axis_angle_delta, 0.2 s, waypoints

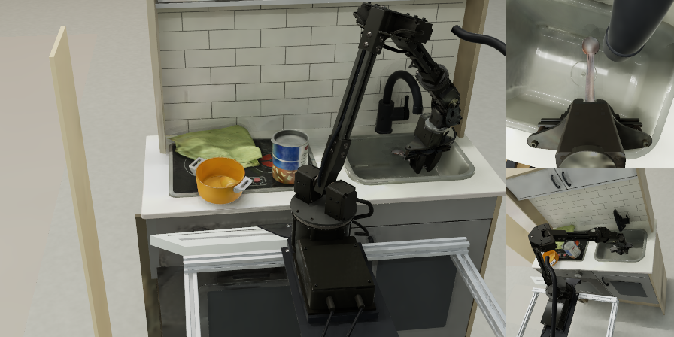R 228 -242 65, 23 7 -97, 27 -96 -1, 19. Camera -827 203 719, 85 -10 -52, -11 -99 0

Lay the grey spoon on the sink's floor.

position: 0.2 -1.2 -1.9; rotation: -0.20 -0.07 -0.98 0.7; gripper: 0.0
